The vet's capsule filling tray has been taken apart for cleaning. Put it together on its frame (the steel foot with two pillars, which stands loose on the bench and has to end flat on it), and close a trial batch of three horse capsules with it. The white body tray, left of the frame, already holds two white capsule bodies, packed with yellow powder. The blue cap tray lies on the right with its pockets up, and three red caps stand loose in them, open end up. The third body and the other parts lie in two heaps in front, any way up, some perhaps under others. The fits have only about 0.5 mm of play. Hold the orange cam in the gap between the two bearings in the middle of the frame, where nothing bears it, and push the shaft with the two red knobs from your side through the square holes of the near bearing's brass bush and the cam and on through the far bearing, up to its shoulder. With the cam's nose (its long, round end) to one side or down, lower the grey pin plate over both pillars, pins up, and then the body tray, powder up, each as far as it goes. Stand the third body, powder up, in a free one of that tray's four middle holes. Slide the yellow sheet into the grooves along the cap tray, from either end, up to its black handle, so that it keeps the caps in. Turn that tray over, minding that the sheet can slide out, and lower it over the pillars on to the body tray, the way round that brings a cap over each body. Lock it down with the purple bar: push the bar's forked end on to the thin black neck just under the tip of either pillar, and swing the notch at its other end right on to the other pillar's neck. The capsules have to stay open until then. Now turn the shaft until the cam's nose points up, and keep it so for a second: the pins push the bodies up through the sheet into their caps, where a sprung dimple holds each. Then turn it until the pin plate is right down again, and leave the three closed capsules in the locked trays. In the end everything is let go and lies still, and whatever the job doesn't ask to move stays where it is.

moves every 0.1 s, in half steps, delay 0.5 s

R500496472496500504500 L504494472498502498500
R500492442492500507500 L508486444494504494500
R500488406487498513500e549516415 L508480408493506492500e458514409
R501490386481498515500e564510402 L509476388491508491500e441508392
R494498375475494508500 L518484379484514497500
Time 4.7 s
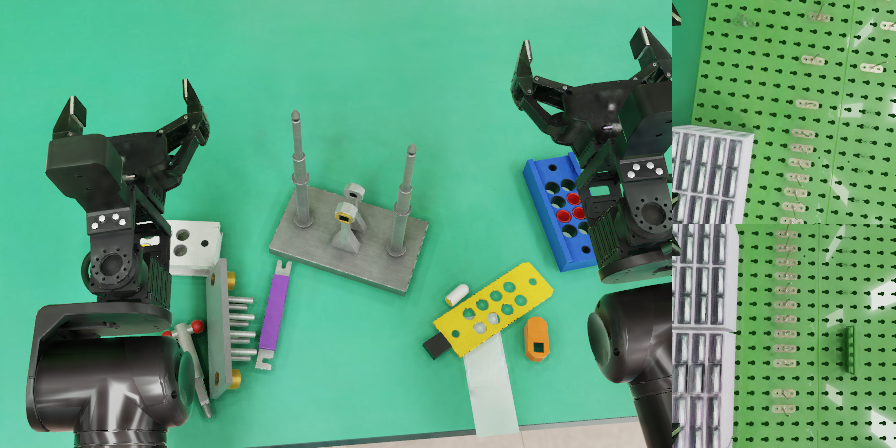C562 R563641382487485598599498512107e583654239 L453651372490491599599488508108e460658228

R492504371472492506500 L522490375478518497500
R498518376464488502500e565484416 L512502377470520500500e420476403
R498528380456484497500e570476438 L510510378462522504500e407466420
R499534396455482487500 L509520396457522513500
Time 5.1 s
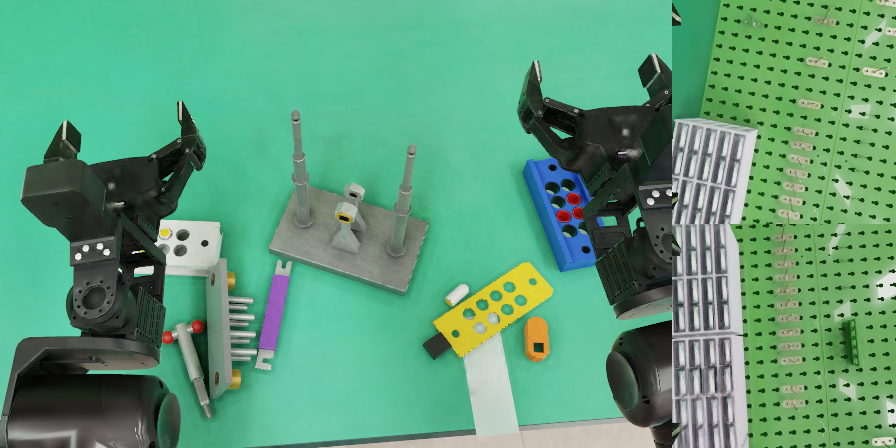C562 R563638366488493599599509512107e588656227 L454647357494497600598482505108e455659216

R498534410455482483500 L508522412457522517500
R498538430457482479491 L502528432457520521491
R499536446461480476491 L497528448458518523491
R500530468471484480489e508494567 L498520472469514518489
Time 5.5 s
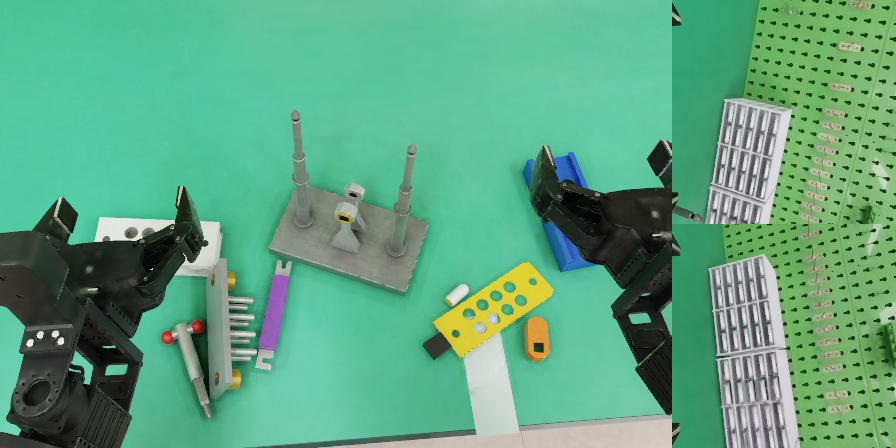C562 R560643341479520596597516518107e598655213 L459648332509519598598480495108e443657199

R501518490481490487493e510492559 L495510492479508513494e484498567
R503528492481492485492 L498516494479506511493e472490558
R499528490481492487494 L493524492479506513495
R493534488477488487486e548466557 L501532490473510514486
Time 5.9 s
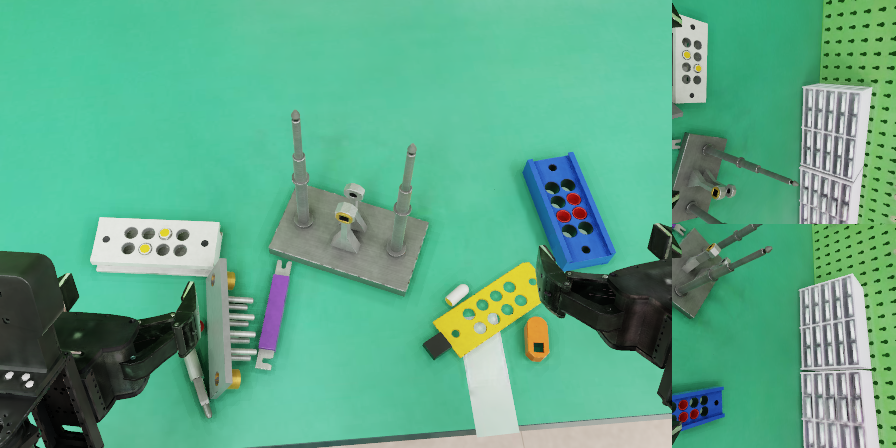C562 R559654323471555578596510528101e603653216 L461657315519554582598489484101e434654201

R499550486471484478488e564452564 L501542486467512516488e418448557
R507542490477488481487 L497536492475510514487e419444541
R504526496485492487493 L496528494483506513493
R502510500492496494500e533472520 L500514496492504505500
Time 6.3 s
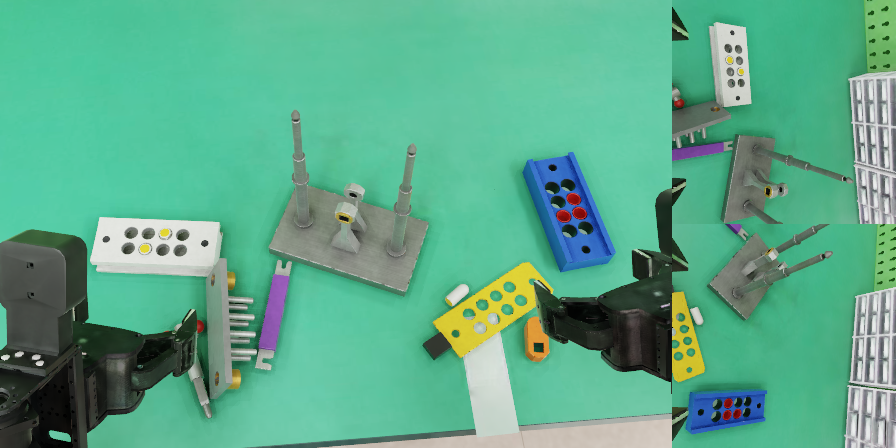C562 R557661319472570565594505535089e606650228 L461661311518570569598495479091e427650215

R502502504e523482510 L500504500e486486507
R506500502 Le488490501
hold
hold
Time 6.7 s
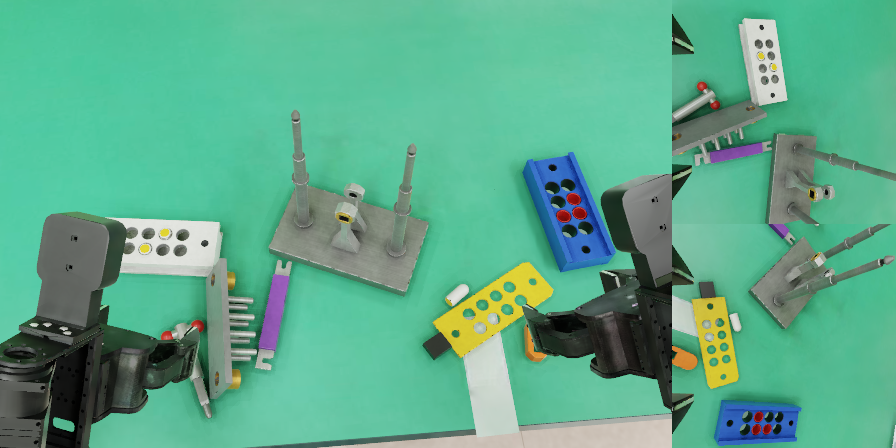C562 R557668317475582552591502541076e612645236 L462668309516581556596500474077e417644221

hold
L512508505491492509493
L521518509481484517493
L527524510477484517490e481460571
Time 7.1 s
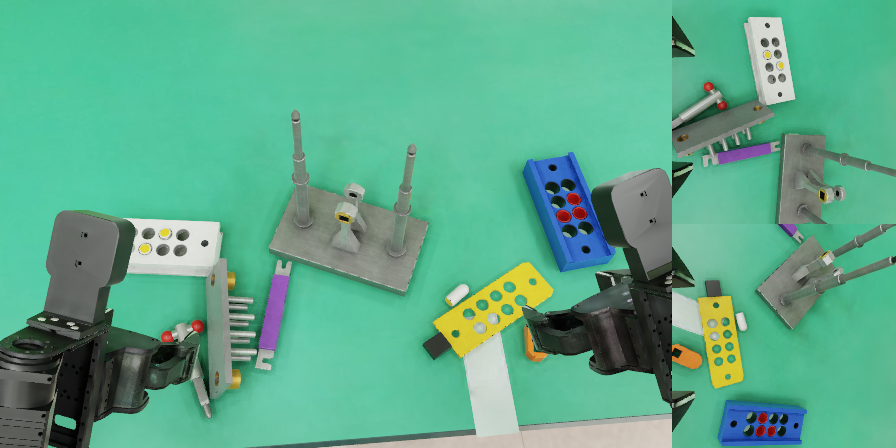C562 R557668317476582552591501541075e615643238 L461668309516582555596499473077e415642224

L525520512481486515493e473446570
L519516509483488517491
L519516509481486517494
L515516511481486519491e480394595
L511514515483486521493
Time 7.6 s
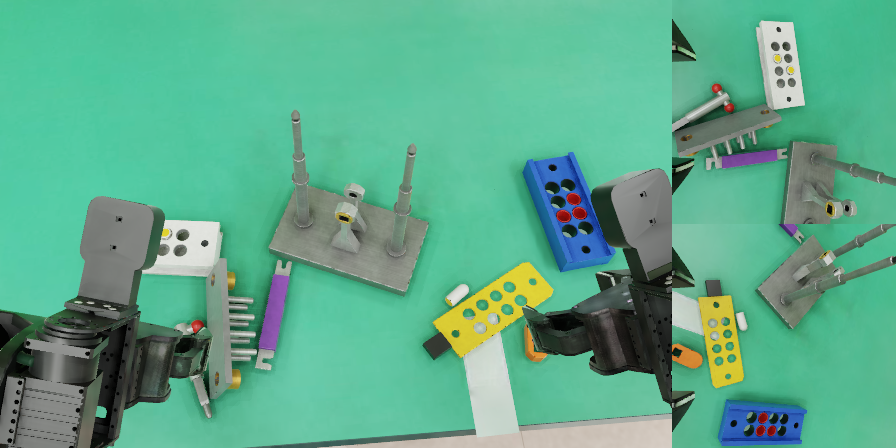C562 R557668317476582552591501541075e615643238 L465671310504588547598505483069e413637231

L511510517485486521490
L515510517485486519493
L525516520476480525486
L535524522468472530489
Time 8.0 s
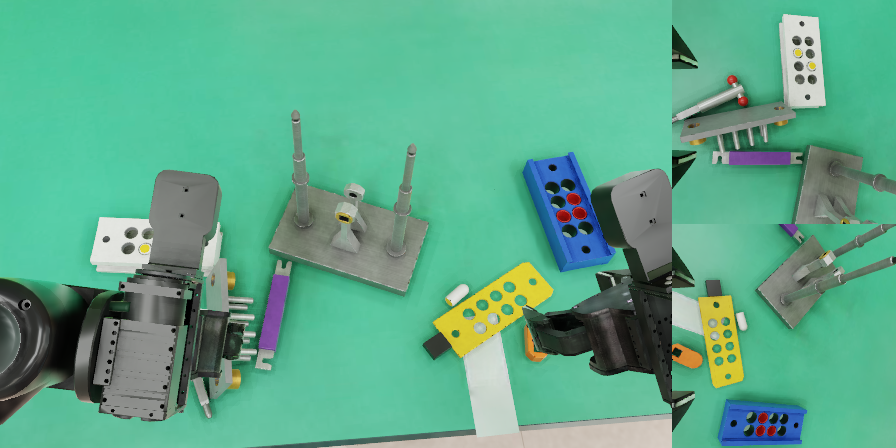C562 R557668317476582552591501541075e615643238 L471675311489594531599514493058e410621250

L520530531476476533486
L510542527480478527491e608474559
L495546512489486515494
L483536509500496506500
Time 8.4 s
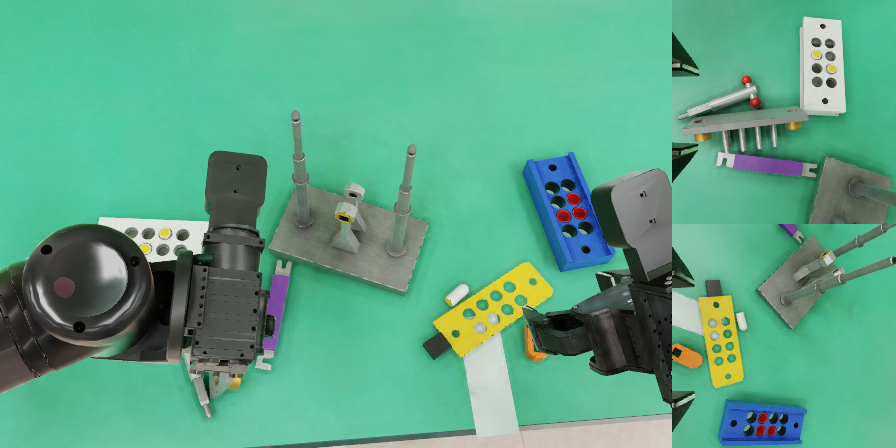C562 R557668317476582552591501541075e615643238 L477680312473596511596527503045e420606268

L484520501
L492510497e504490504
Le506488504
L498498504
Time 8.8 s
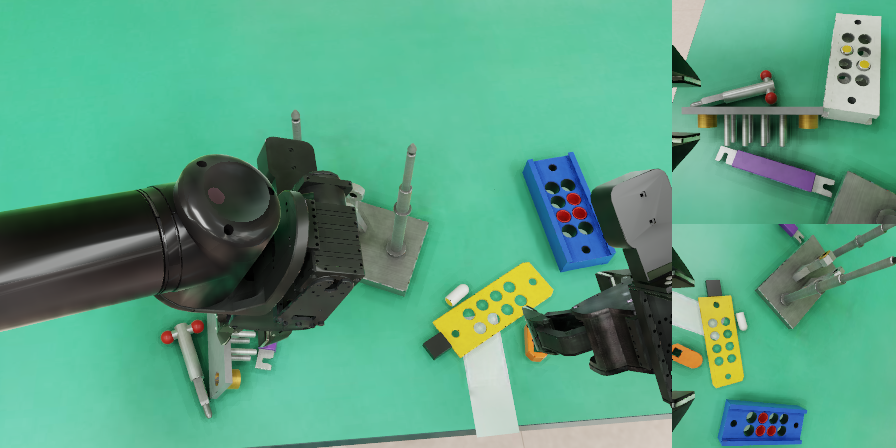C562 R557668317476582552591501541075e615643238 L479687316459591496591541510034e435598279

hold
hold
hold
hold
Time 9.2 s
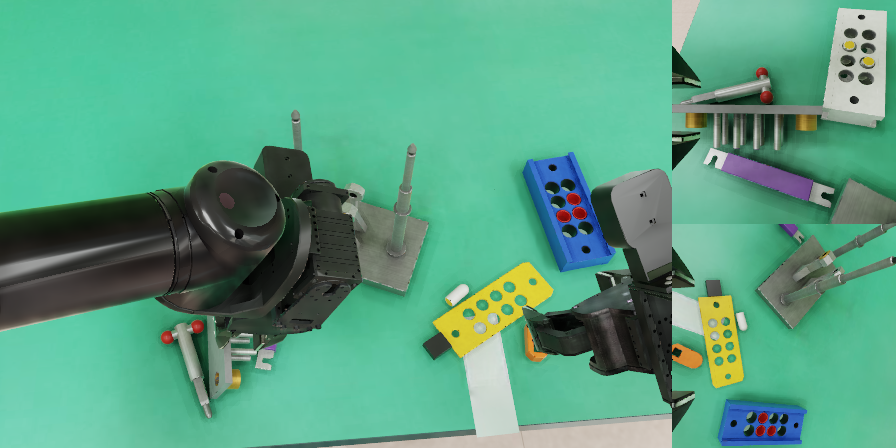C562 R557668317476582552591501541075e615643238 L478689315459591495591541510033e437598280

hold
L490518499
L482536499
L478544495
L478544493e506504502
L482534495e508496504
L486522499
L494510502500500500468
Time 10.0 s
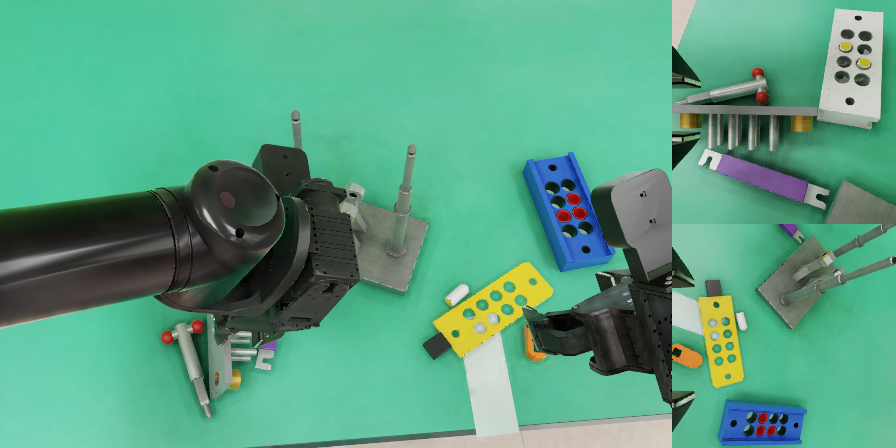C562 R557668317476582552591501541075e615643238 L476693316459591496591541511033e437598280

L498504500500500500468
L498502498500500500479
L498502498500500500493
L498502498498502500493
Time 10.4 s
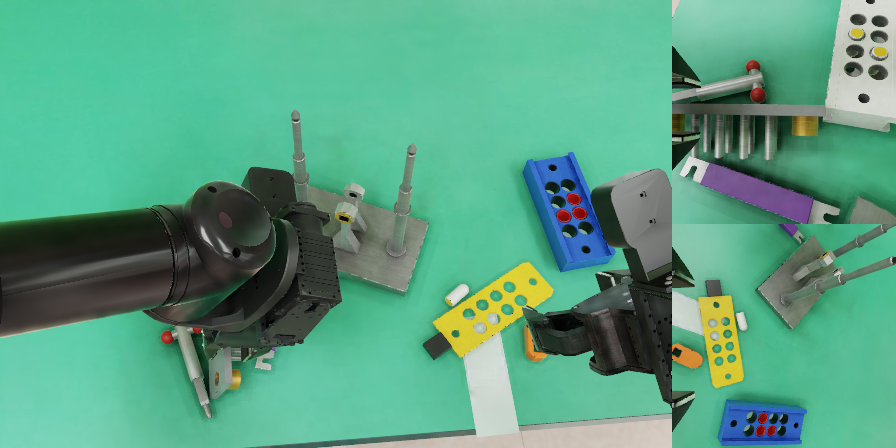C562 R557668317476582552591501541075e615643238 L473699315459591495591541511033e438599280

L498502498498502500493
L500488498
L500476498
L500452502
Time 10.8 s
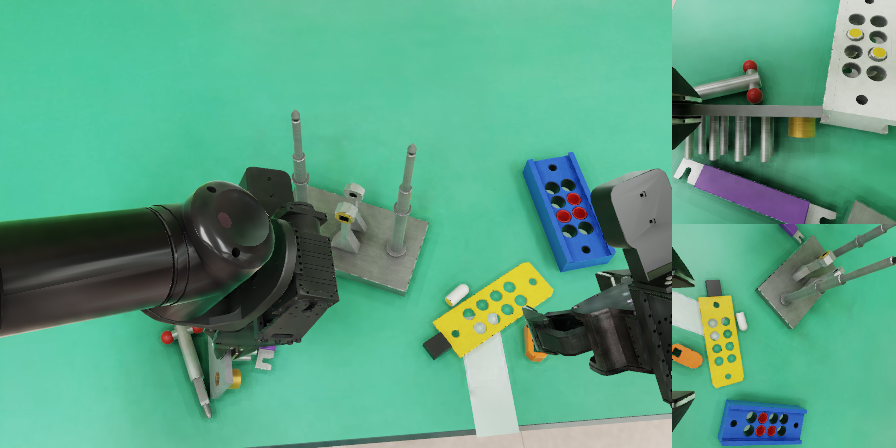C562 R557668317476582552591501541075e615643238 L473699315459591495591541511009e438599280

L502434506
L501452508
L502480506e500478502
L500496502e504488502
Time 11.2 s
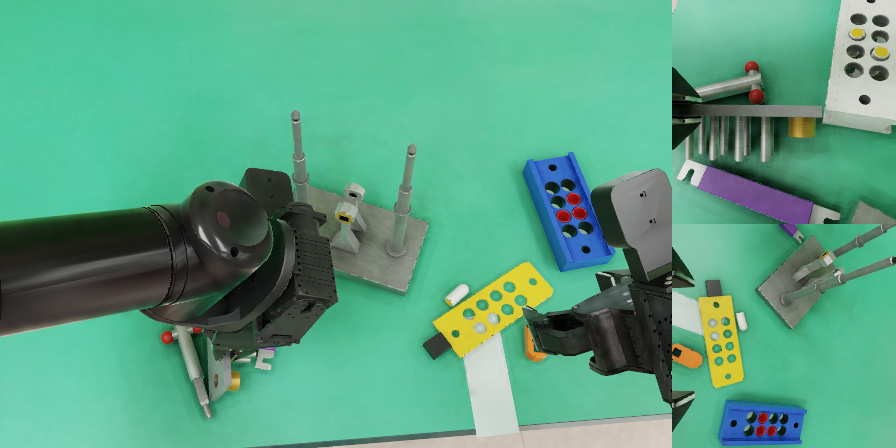C562 R557668317476582552591501541075e615643238 L473697314459591494591541510009e437597280

L500496504
L502496502
L502496502
L502496502
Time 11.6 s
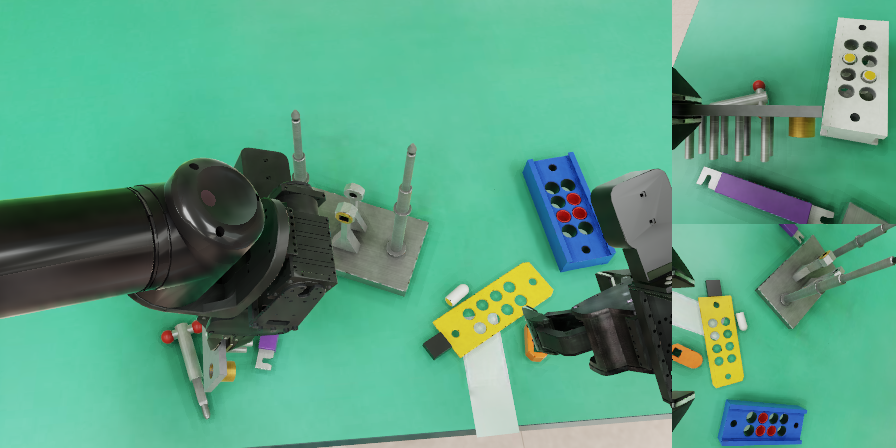C562 R557668317476582552591501541075e615643238 L473690315460591494591541511009e435594280

L502496502
hold
hold
hold
hold
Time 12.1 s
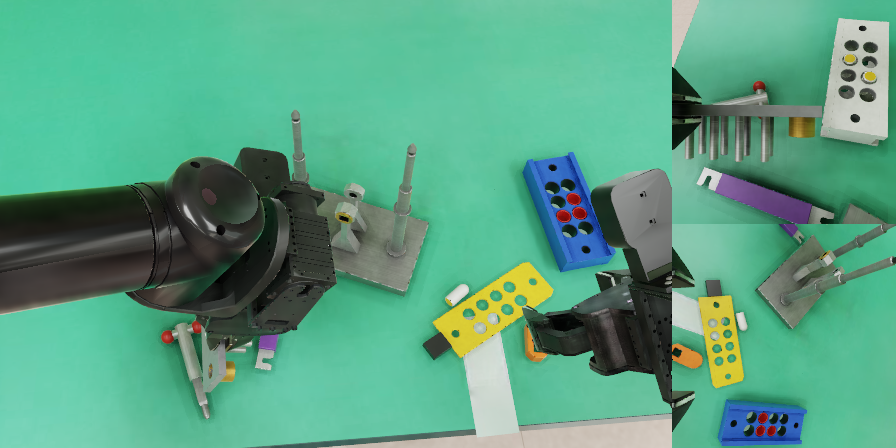C562 R557668317476582552591501541075e615643238 L473690315459591495591541510009e435593280

L472500494502510500493
L443500486502520500493
L403500478500530500493
L385500475500536500493
L373498474500538500493
L378498472500538500493e419470443
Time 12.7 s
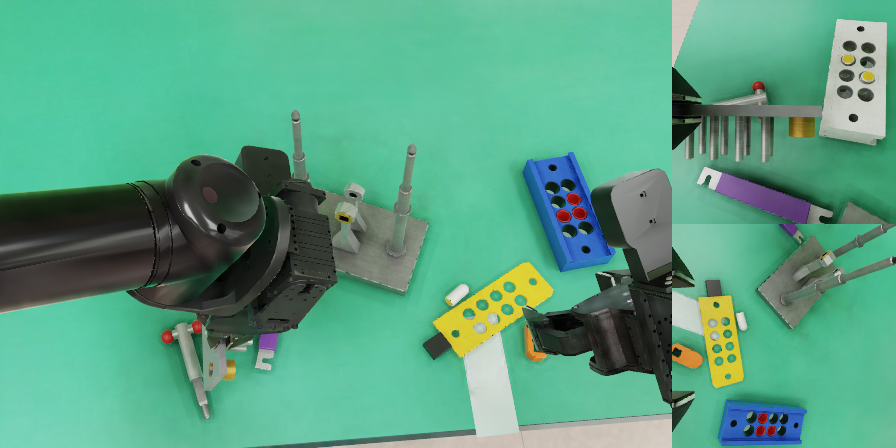C562 R557668317476582552591501541075e615643238 L472689315460591497591541507009e432592279

L378498472500538500493
L380498470500538500493
L417518479500522500493
L459540485498508500493
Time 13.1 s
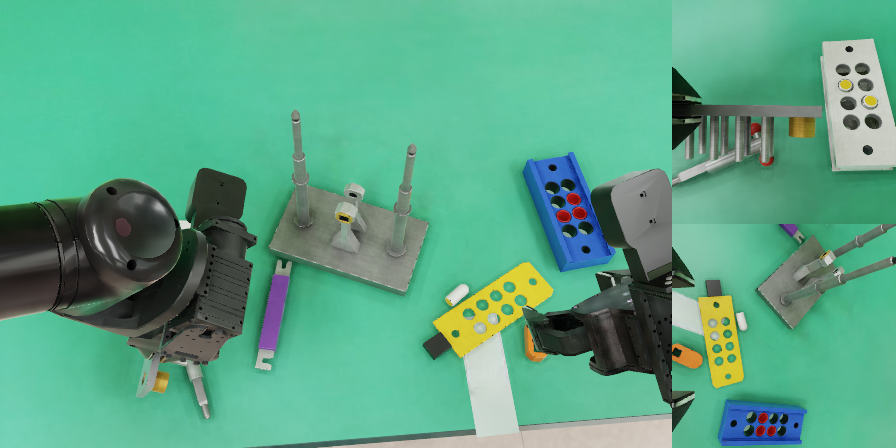C562 R557668317476582552591501541075e615643238 L451690311461592508590540484009e419587271

L489540491
L493532492
L498518496
L498508496
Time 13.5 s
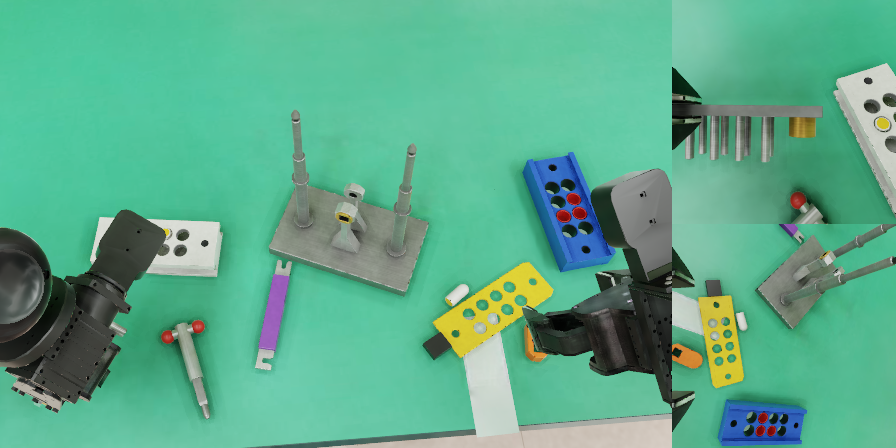C562 R557668317476582552591501541075e615643238 L429690307464591519583541462009e406584261

L498504498
hold
hold
L498504498
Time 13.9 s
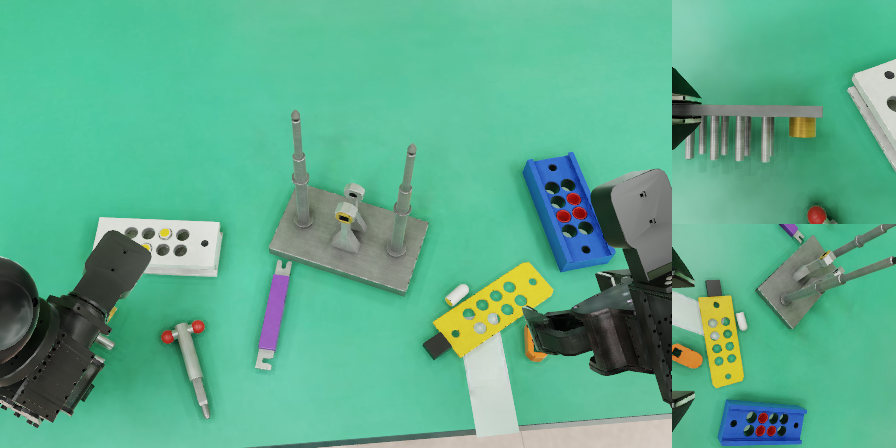C562 R557668317476582552591501541075e615643238 L427696306464592519583540461009e405586260

hold
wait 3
L500506500
L500512500
L500514500
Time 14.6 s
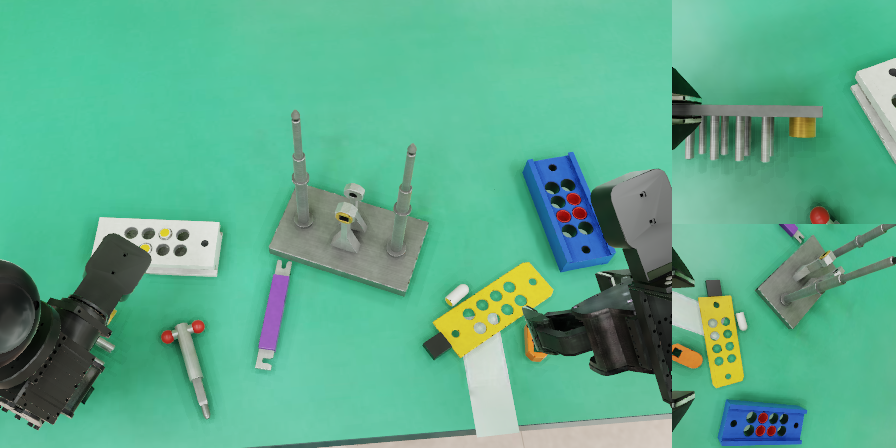C562 R557668317476582552591501541075e615643238 L427697306464592518583540461009e405587260

L500514500
L500508500502500500518
L500504498502500500518
L500502496500500500514
L500502496
hold
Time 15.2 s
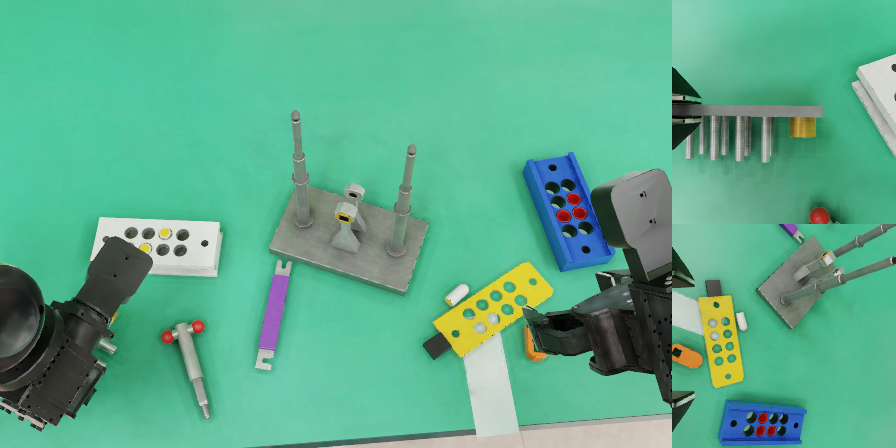C562 R557668317476582552591501541075e615643238 L427699306464592518583540461009e406587261

L500500496
hold
hold
hold
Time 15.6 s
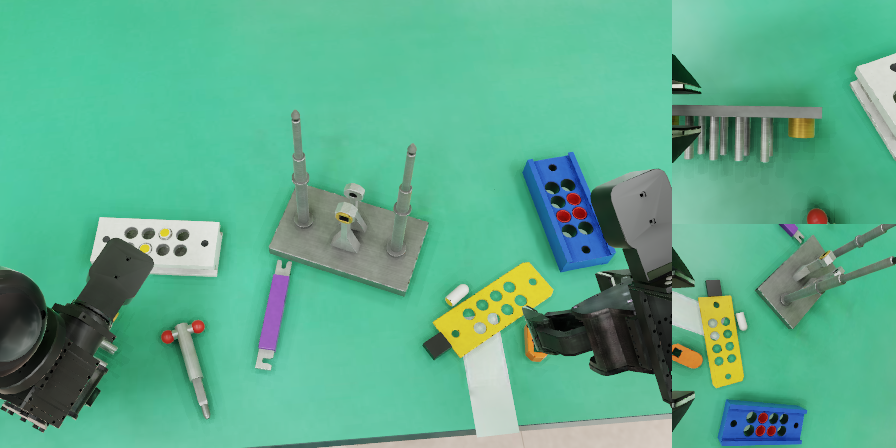C562 R557668317476582552591501541075e616641240 L427699306464591519583541461025e406587260

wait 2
R502484502488500503500 L506484496
R504466504473498508500 L512470493
R515460517460502505500e569388587 L524458502496516498500
R521462521452506503500e560370596 L532456508494530496500
R532490528452512493500 L533468520492544494500
R528512530453518485500 L531486522490554493500
R515544521455524481500e476446569 L529492524490556493500
R509562521459528475500e464462560 L529494520488554493500
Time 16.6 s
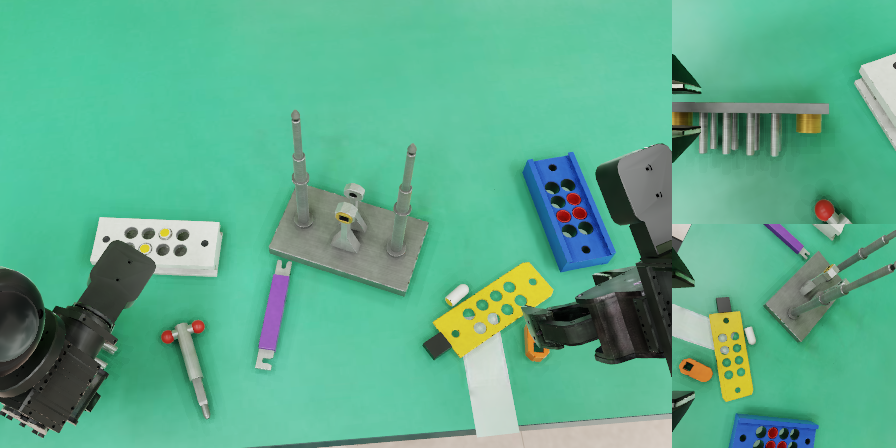C562 R555664315468589534590516542075e620633247 L429695304465592518581539457025e405586260

R509588517468532472481 L527494518488554493506
R503608514474536470481 L527496518488556493506e500486500
R498610502477528477478e452516527 L527496516488556493506e500484498
R494602494483520485488e458508525 L527498514486554493500
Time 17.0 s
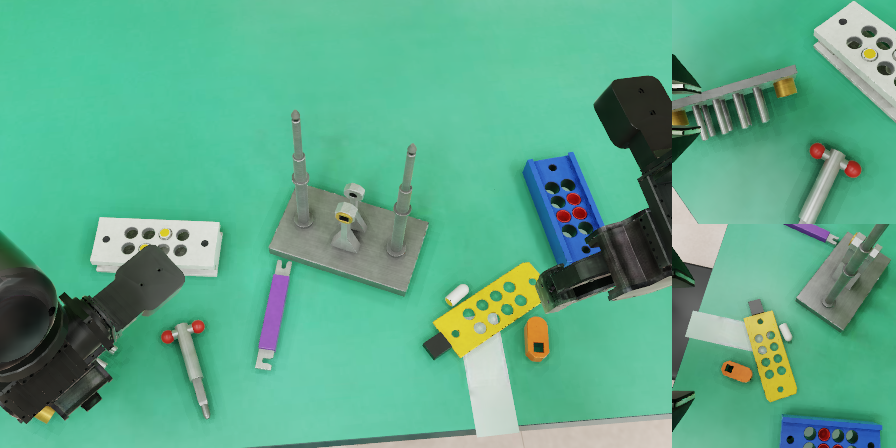C562 R560667318478597503595521523075e622618262 L435692307477595522562531428025e407581261

R500566498495510492493 L523498513486554495500
R498544496 L521496517488554495500
R496522496 L517496519488554493500
R498510496e499482512 L515496519488554493500
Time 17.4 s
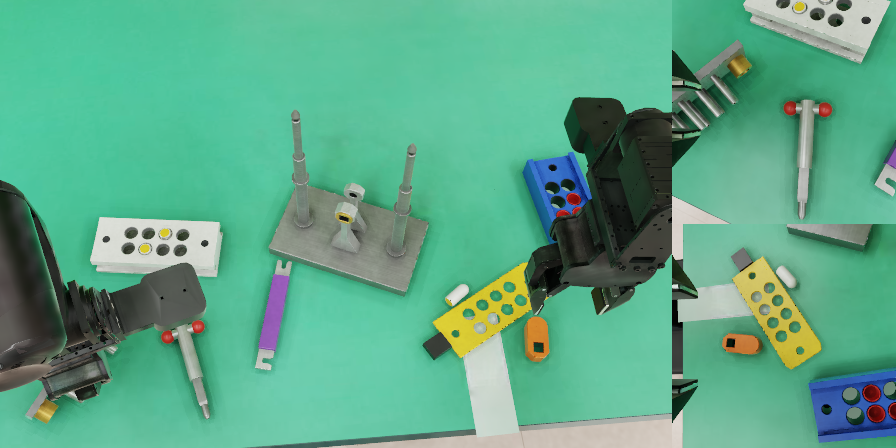C562 R562687320495599485600505497055e615617270 L441692311491598519528521406030e408577262

Re501474514 L515496521488554495500
R506496506 L517498521488554495500
R502496504 L519500521490554495506e519518519
L517502517488554495506e521528523
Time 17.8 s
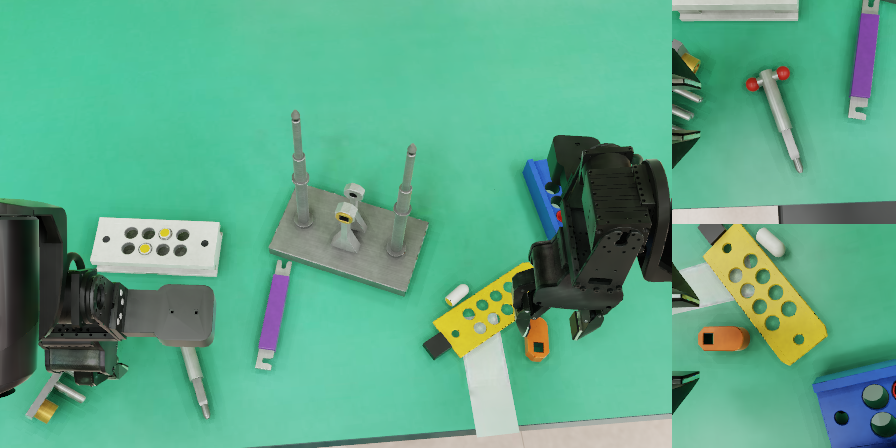C562 R561698319497598483600502492048e611617272 L448691314505599509484510402032e410573264

L523502519486554493505
Re499480510 L523500523488554493500
Re501476512 L523502521488554493500
R506496504 L523502519488554493500
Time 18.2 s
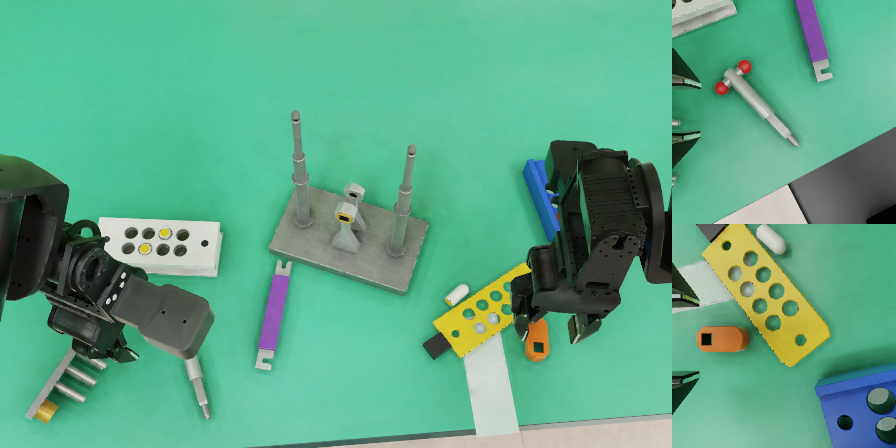C562 R562698320498599483600501492048e611616273 L451691317510600499450504413033e414574267

L521518515490546495500
L519532509492540497500
L514542499494522498500
L510542495
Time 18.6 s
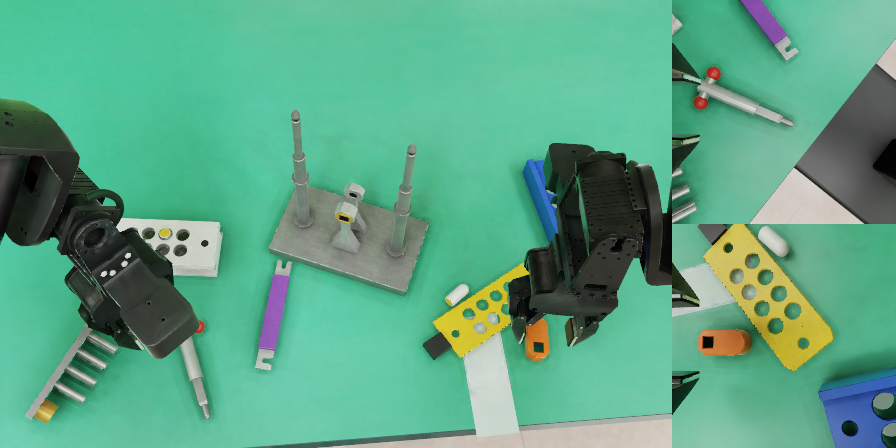C562 R562698319498598483600501493048e611615273 L456690319512598484420500440038e422581273

Re497486508 L502526494
Re497486508 L502508498
R502498502 L500498504
L500498504
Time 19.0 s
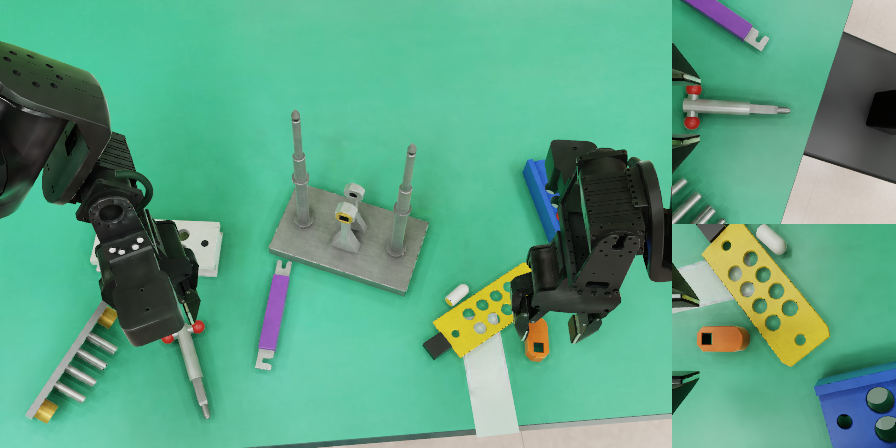C562 R562698320498599483600501493048e611613274 L460695321510596476407500464038e432590279

hold
hold
hold
hold
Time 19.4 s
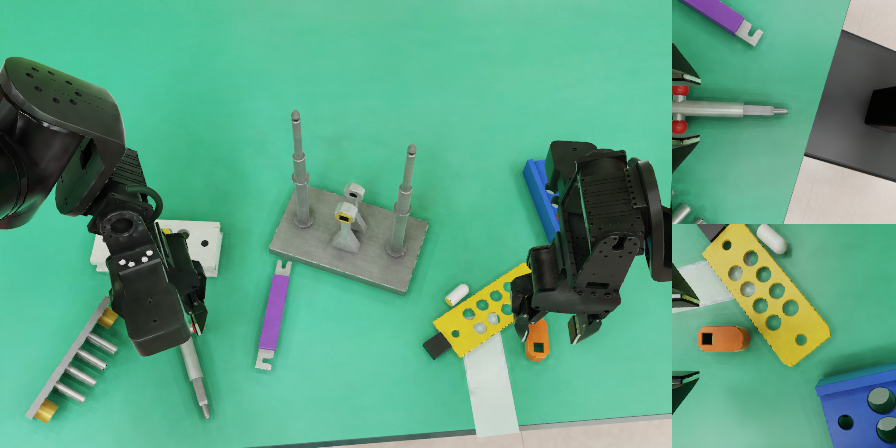C562 R562698320498599483600501493048e611612275 L460698320510596475407500464038e434594280

hold
hold
R500518498
R498538496
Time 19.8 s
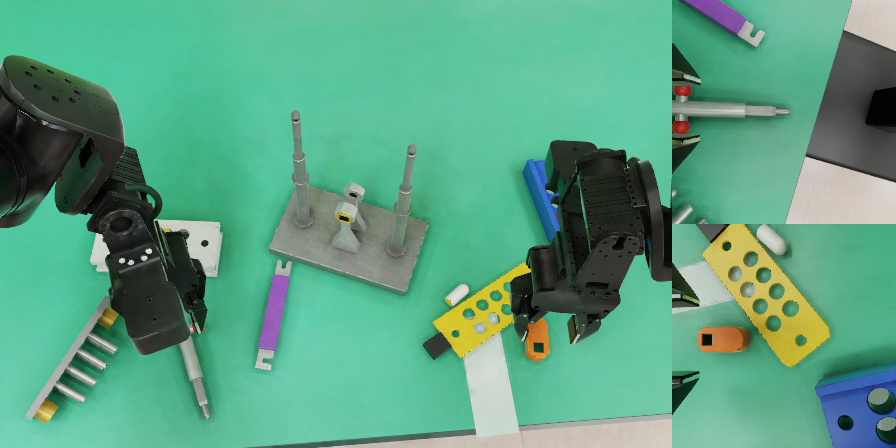C562 R562698319498599483600501492048e611611275 L460698321510596475407500464038e434594280

R499546492
R497544490498500498500
R499534492
R496526494
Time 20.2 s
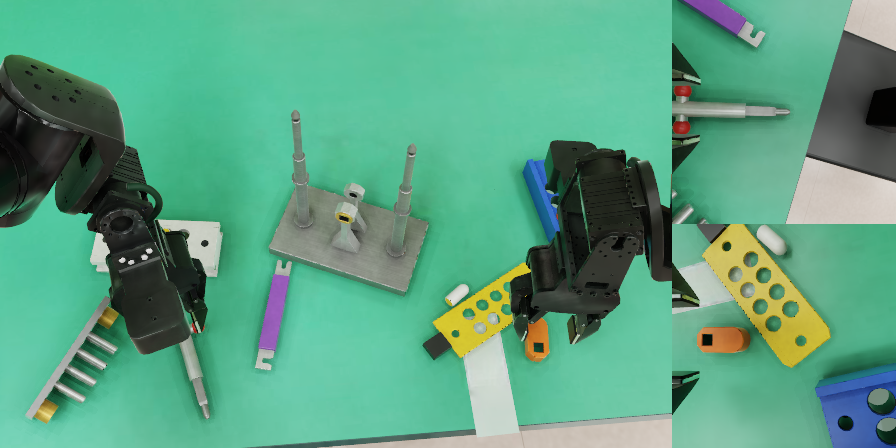C562 R562698320497599484600502492048e611612275 L460698321510596475407500464038e434594280

R498514496498500500460
R498508498500500500460
R498504498500500500463
R498502498500500500477
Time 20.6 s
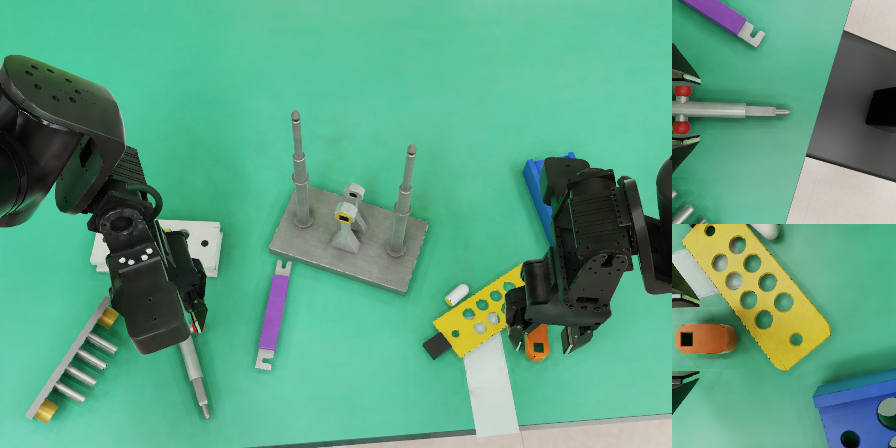C562 R562706319498599483600501492048e609614275 L460698321510596475407500464038e434594280

R500502498500500500477
R500502498500500500477
R500490498
R500476498
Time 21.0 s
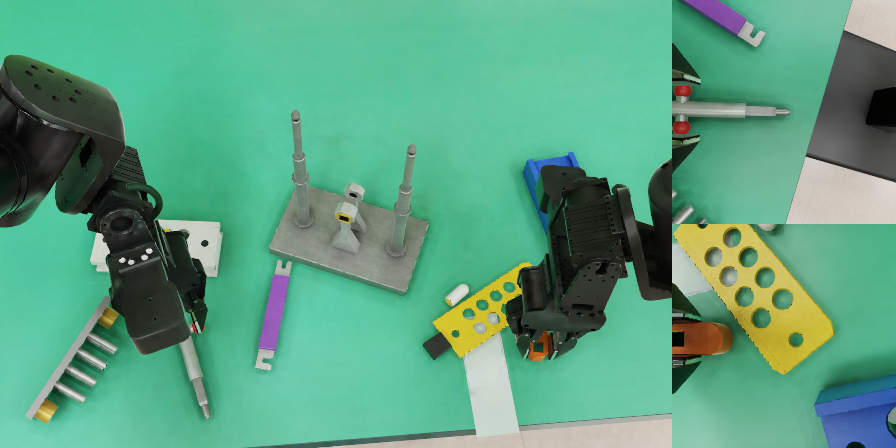C562 R561708318498599483600501492024e608615275 L460698321510596475407500464038e434594280

R500452502
R502434506
R501454508
R501482508
R502496504
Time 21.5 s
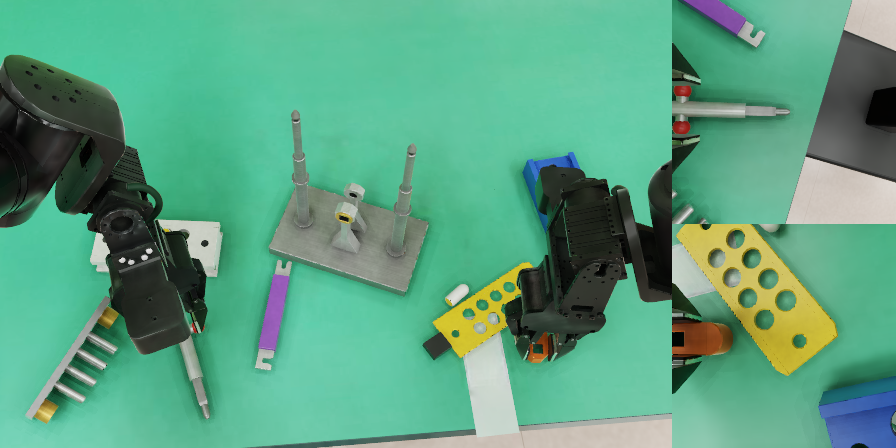C562 R561707317498598482600500492024e609614275 L460698321510596475407500464038e434594280

R502496502
R502496502
R500498504
R500498504
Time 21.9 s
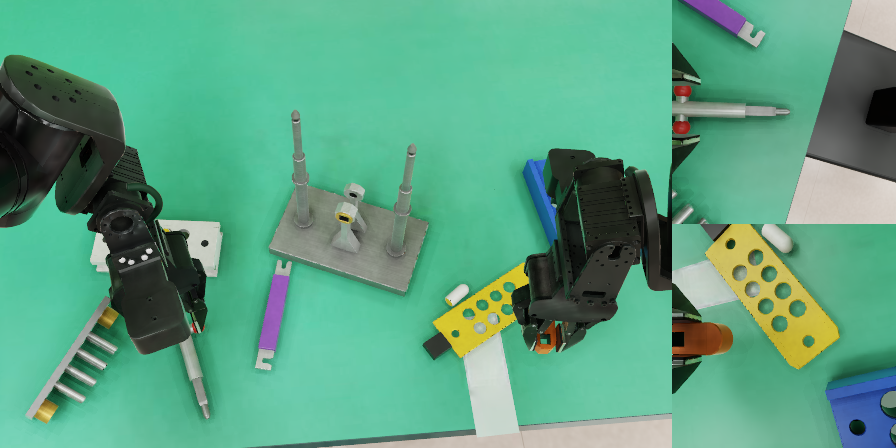C562 R561699318498598483600501492024e612612274 L460698321510596475407500464038e434594280

hold
hold
hold
R472500496500514500490
R446500493498528500490
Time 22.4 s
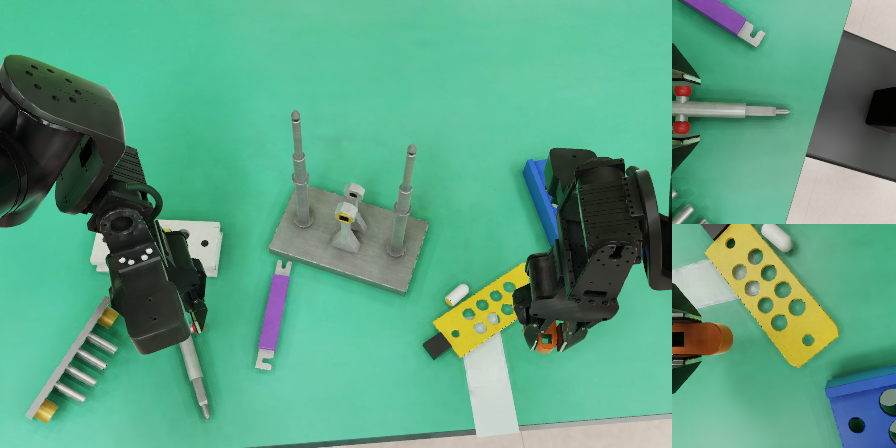C562 R562699318498599483600501492024e612612274 L460698321510596475407500464038e434594280

R415500481496538504490
R399502480498548504490
R389502477498550504490
R387502473496550504490
R386500473496550506490
R384500473496550506490
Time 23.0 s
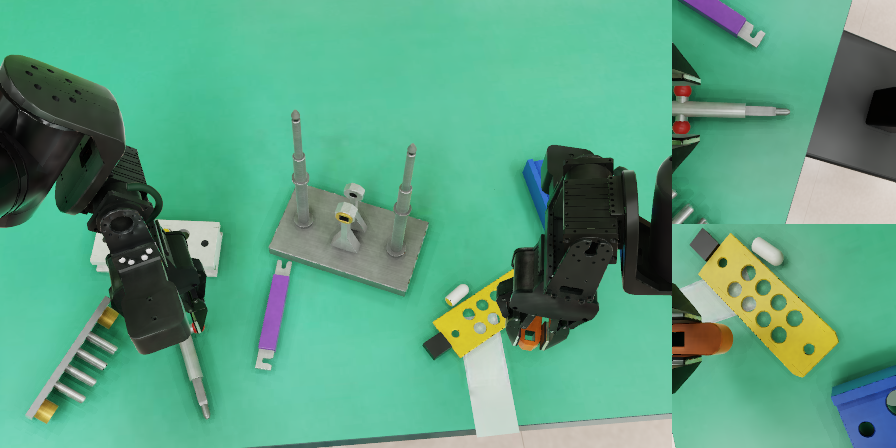C562 R553698318495599484596500472024e611615273 L460698321510596475407500464038e434594280

R383500475496550504490
R383500475498550504490
R381500474498548504490
R381502474498550506490
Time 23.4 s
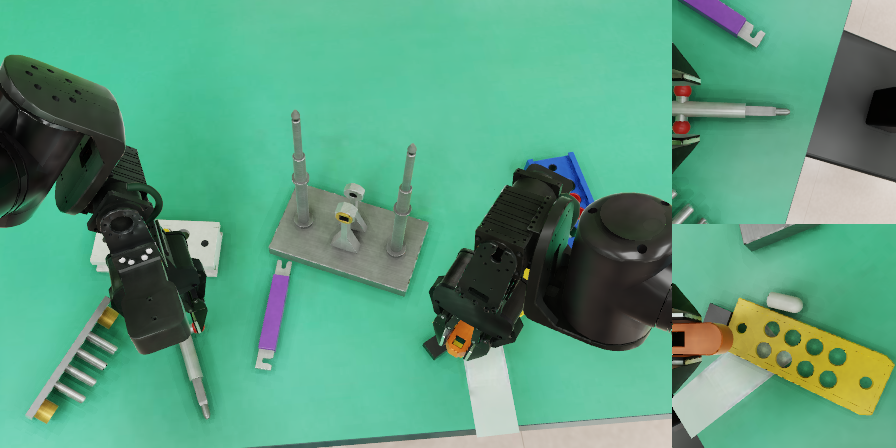C562 R532698316487598486578501437024e604622273 L460698321510596475407500464038e434594280

R415520481498532504490
R451540485498514504490e452518491
R486540495498506500490
R498528494
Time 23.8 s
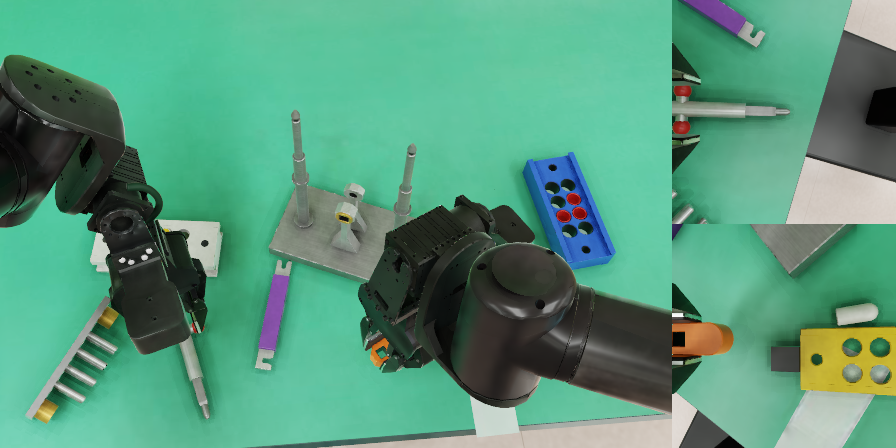C562 R511698313482598491548501412024e590629273 L460698321510596475407500464038e434594280

R498514498
R498508496
R498504496
R500504496
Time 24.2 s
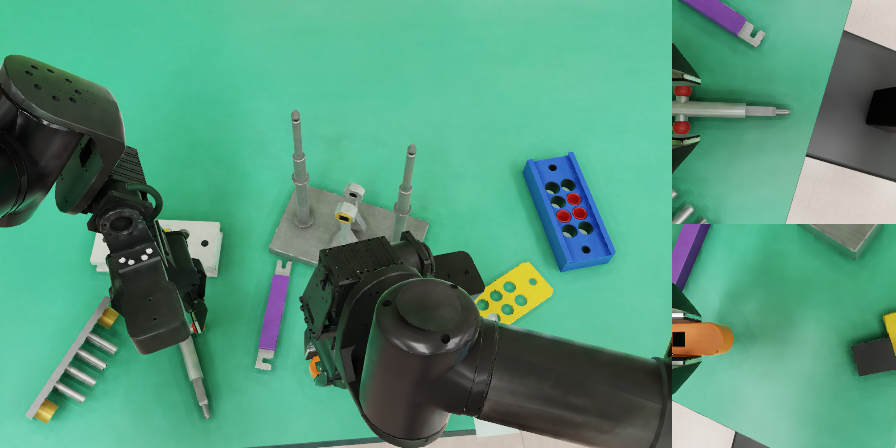C562 R499703311478597494533501406024e578633272 L460698321510596475407500464038e434594280

R500504498
hold
hold
hold
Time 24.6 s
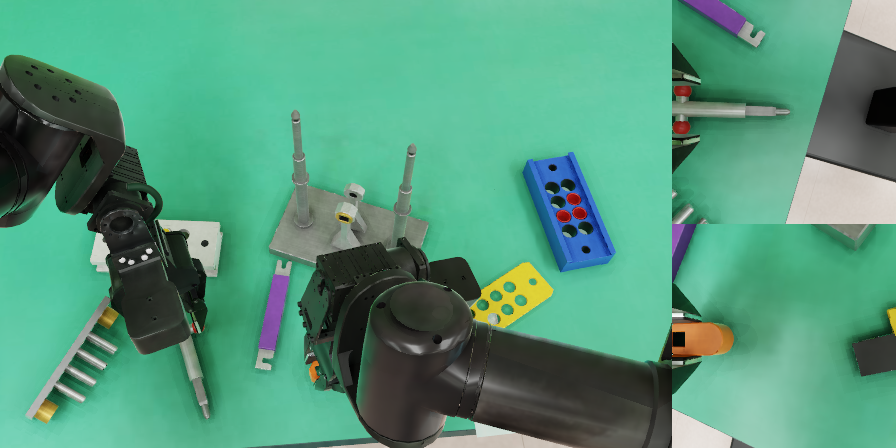C562 R499705311479597493533501406024e578634271 L460698321510596475407500464038e434594280

hold
R500506498
R500512498
R500514498
R500514498
R500508498500500500517
R500504498500500500517
R500504498500500500515
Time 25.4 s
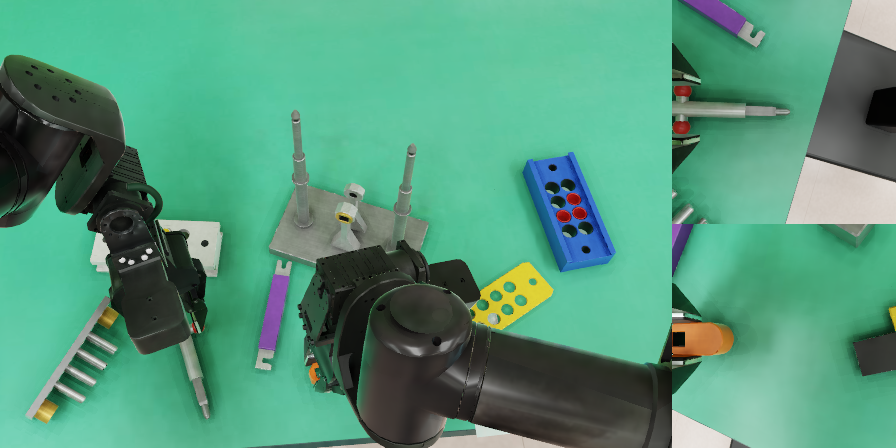C562 R499706311479597493533501406024e577634271 L460698321510596475407500464038e434594280

R500502500500500500505
hold
hold
hold
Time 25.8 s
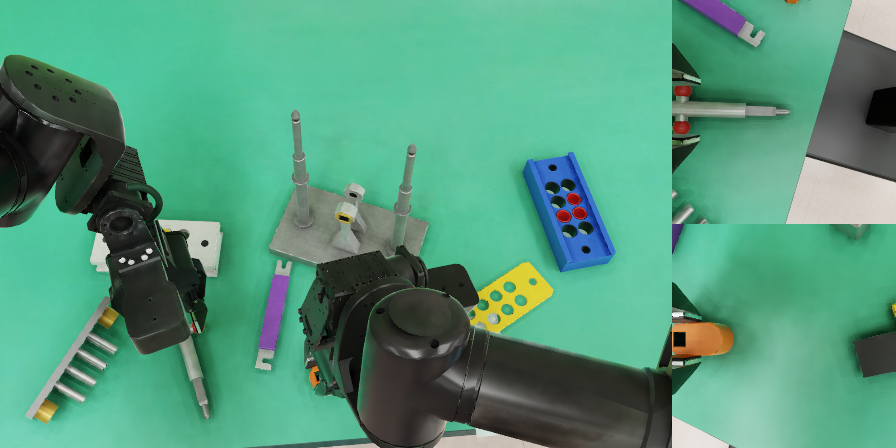C562 R499708310478597493533501406037e577635270 L460698321510596475407500464038e434594280

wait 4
R504482502
R508466504
R525448514497500514500
R541440521492500526500
R564452528487504539506
R572468527483502549506
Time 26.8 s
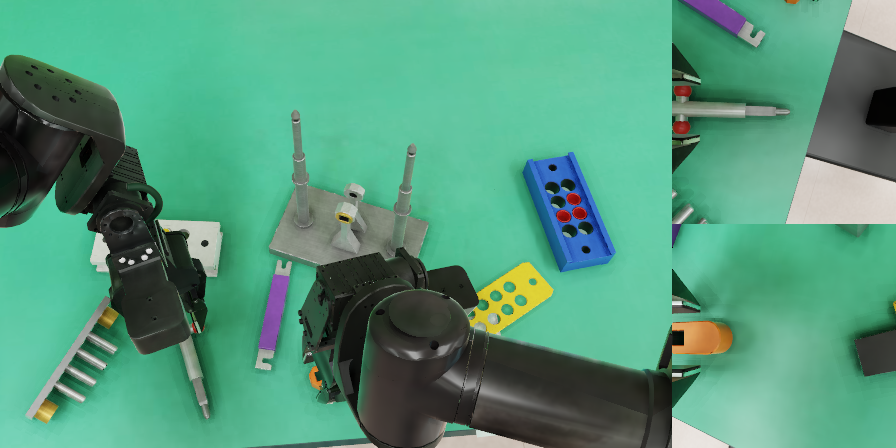C562 R499707310479597493533500406040e579635270 L460698321510596475407500464038e434594280

R567494522483504545506e562538436
R551510519486506537500e522544439
R510530495489504521500
R489536489494502506500
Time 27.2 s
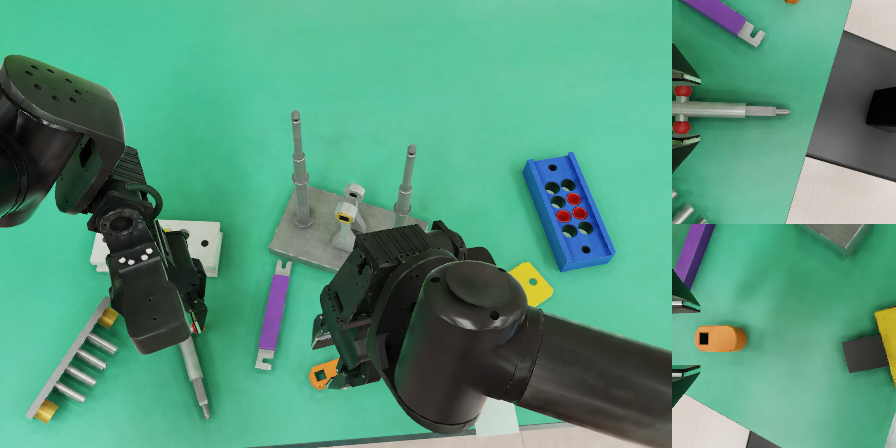C562 R505695313457589485535502406043e590635267 L460698321510596475407500464038e434594280

R482516493
R494504498e485514489
Re491512487
hold
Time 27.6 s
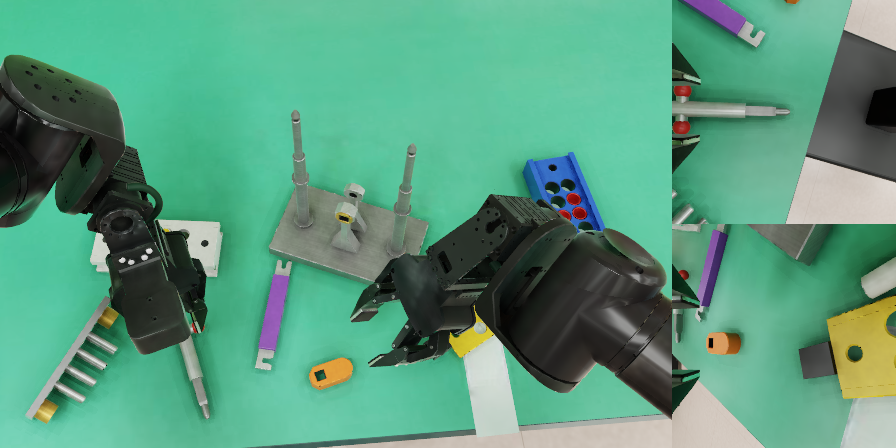C562 R513696316439577480533501406047e598639260 L460698321510596475407500464038e434594280

hold
hold
hold
hold
